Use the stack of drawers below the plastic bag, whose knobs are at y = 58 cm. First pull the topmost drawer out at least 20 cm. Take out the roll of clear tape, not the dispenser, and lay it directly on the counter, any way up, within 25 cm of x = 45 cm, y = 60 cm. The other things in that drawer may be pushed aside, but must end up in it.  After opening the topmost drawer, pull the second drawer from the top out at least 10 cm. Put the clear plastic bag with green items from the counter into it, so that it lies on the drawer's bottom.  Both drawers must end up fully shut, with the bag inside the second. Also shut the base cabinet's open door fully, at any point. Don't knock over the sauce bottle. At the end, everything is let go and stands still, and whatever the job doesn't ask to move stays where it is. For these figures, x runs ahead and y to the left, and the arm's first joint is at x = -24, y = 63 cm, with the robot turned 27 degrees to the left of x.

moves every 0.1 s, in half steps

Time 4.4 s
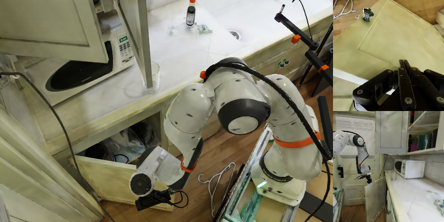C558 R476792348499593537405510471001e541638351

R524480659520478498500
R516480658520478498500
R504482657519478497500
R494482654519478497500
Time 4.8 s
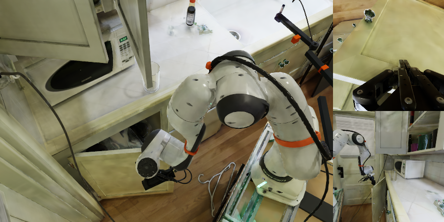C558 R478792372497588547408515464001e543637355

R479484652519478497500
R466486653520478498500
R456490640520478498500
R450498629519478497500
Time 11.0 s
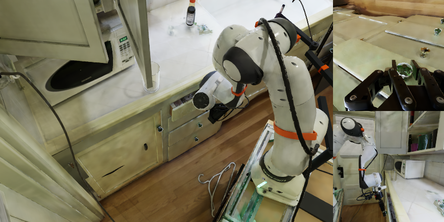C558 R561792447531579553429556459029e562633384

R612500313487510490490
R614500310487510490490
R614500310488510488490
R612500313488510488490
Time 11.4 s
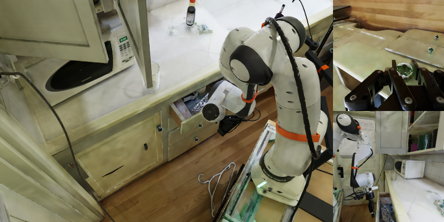C558 R572792429534580549428556459029e565628380

R611500315488510488490
R611500317488510488490
R588500353491506490490
R565498391492504492490
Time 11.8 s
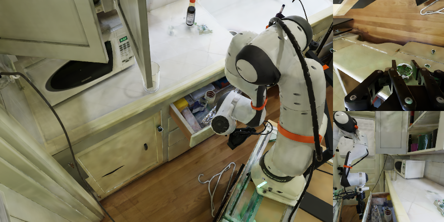C558 R583792411538581544428556459029e568625377

R545498426494502493490
R531498450496500494490
R523498462
R522498464
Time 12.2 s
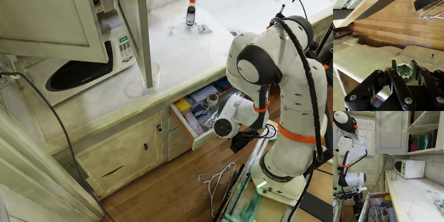C558 R585792408539581543428556459029e568625376

R522498466
R522498464
R510500482498500495528
R498500499498500495528
R478458481498500495528
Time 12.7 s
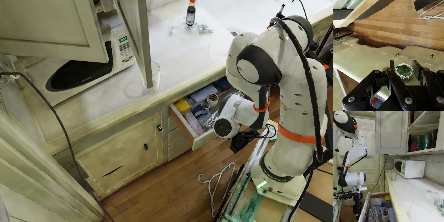C558 R585792408539581543428556460040e569624375

R456416466498500495521
R437374449500498496512
R431342437503494499500
R440328448504500506500
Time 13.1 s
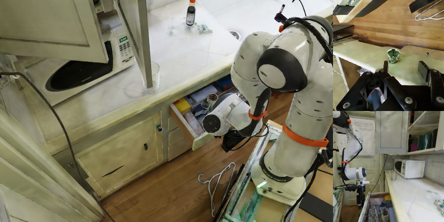C558 R572780403540582540427555460056e578616365

R451328461503508512500
R471368507501522529500
R481406548499534541500
R496444575496544549500
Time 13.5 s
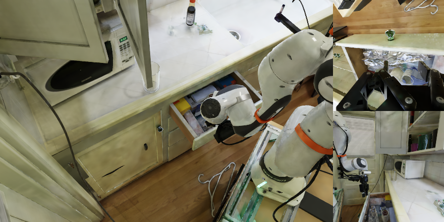C558 R563762406530588538414542471056e601609351

R500474581492548553500
R492490588491550555500
R484496596491548555500
R483524608495548546518
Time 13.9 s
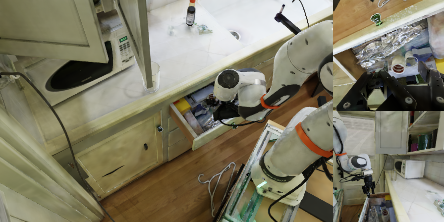C558 R560759421510595530401512494057e605609353

R485552620497548536518
R489588626498544519516
R490616627500538504507
R492600588499524497500
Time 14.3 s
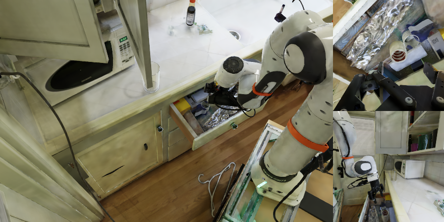C558 R559766439503595530401498517074e593613367

R491576551500512496500
R493544521500504496500
R495518507
R496504500
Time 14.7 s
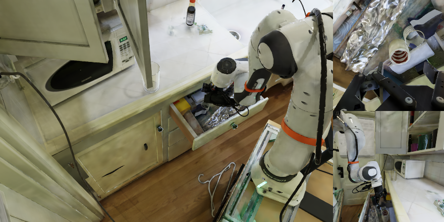C558 R559773445505596529402499520074e583619376

R497498497
R498500495
R501500494
R502500495
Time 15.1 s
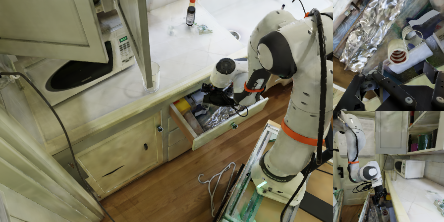C558 R558773444505595530402499520074e582619376

R503500497
R505500498
R505500498
R505500498
R505500498
R505500498
R503500497
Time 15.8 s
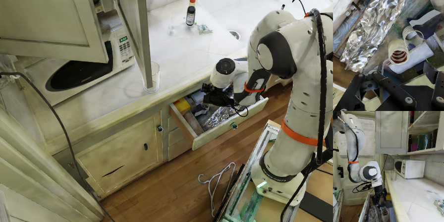C558 R558773444506595530402500520074e582619376

hold
hold
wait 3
R500528509
R503556519
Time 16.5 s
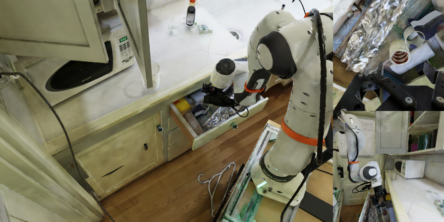C558 R559774444507595530402501520074e581620377

R503580528
R499598537
R494602539
R492602538
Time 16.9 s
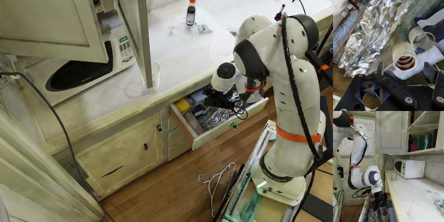C558 R561783446506595529402500522074e567628381

R490588533e361622522
R491574531e405600522
R493552525
R495532522498494504500
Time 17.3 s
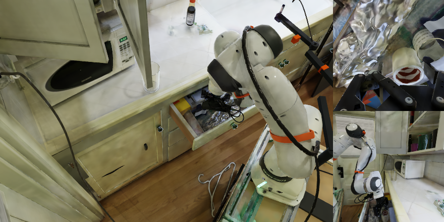C558 R561793449509595529403502523074e553640383

R494518519500494504500
R491510516499496506500e492522514
R490510513499496506460
R491508511498496505460
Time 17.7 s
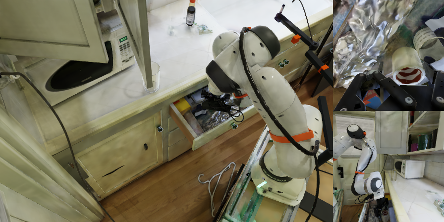C558 R561794450509595530403502522067e552642383

R493510510498496505460
R494510508498496504460e495516511
R497510503499496502460
R496510498498496499460
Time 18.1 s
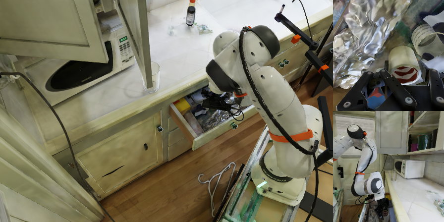C558 R560793451506595529402499522054e552643385

R496510498498496499460
R496510498
R499510497
R499510497
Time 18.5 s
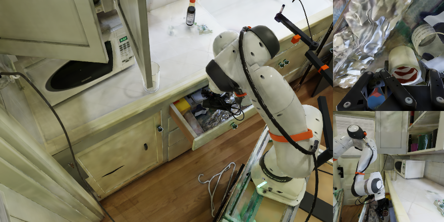C558 R560793451506595529402500520054e552643385

R499510497
R499510497
R497510497
R497510497
R497510497
R498492495
R498474495
R501440483
R503404473
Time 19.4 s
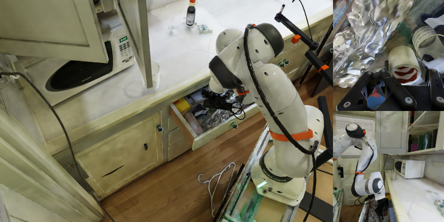C558 R560793450506596528402501518054e557639386

R504368465503506499490
R509338458504504500490e702336403
R517362457
R520404450
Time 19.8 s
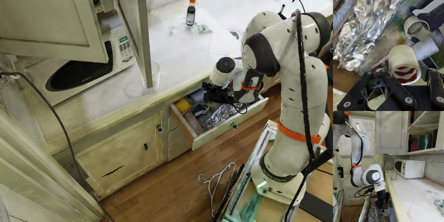C558 R559777451504595530402498519054e577624382

R518450449
R515478456495504496490
R514488467495504496490
R513490475498504495490
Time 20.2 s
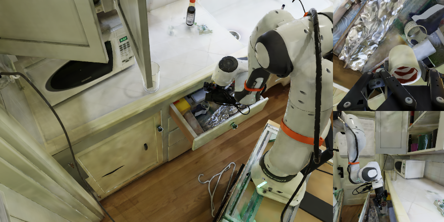C558 R560774447505596529402499519054e582620377

R511488481
R507486488
R502488495
R499492497
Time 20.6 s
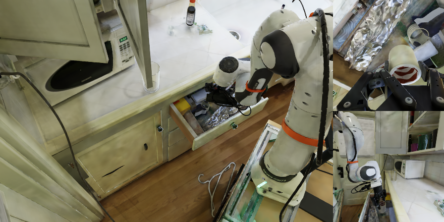C558 R561772445506596529402500521054e584618375

hold
hold
R500504504
R502504505
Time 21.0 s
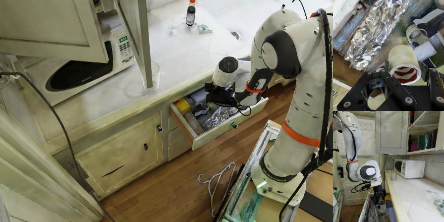C558 R561772444506595529402500520054e585617374

R502504505
R500506504
R500506504
R498506504
